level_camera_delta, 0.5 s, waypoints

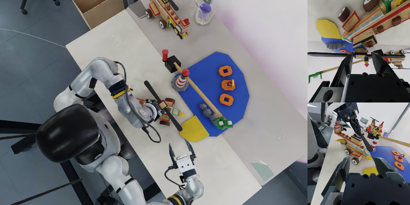R 92 710 -31, -29 34 89, 92 -14 35, 56. L 16 715 117, 40 85 34, -64 0 77, 43. Camera 900, 0 98 19, 100 0 0

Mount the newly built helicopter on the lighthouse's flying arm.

R485500502508509502526 L490482494500500502501
